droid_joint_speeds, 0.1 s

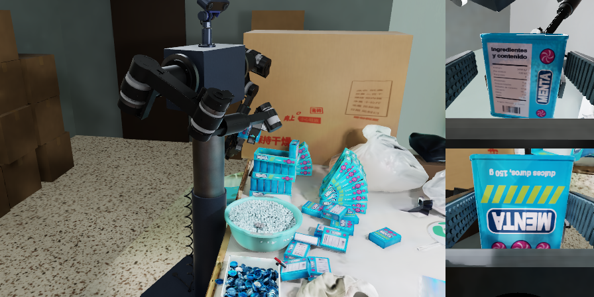R joints -30 97 -73 110 49 41, 130 252 355, -48 69 -54, 7 -58 -81, 79. L joints 108 52 -59 -23 -123 101, 92 244 357, 56 -52 64, 17 -69 -71, 84. Torso joints 367. Base. Camera 888 -1253 884, -49 80 -34, 85 52 0

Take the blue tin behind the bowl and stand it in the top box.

[0.00, 0.00, 0.00, 0.01, 0.00, 0.00, 0.54, 0.08, -0.50, -0.65, 0.00, 0.40, 0.08, 0.00, 0.000, 0.000, 0.000, 0.00]
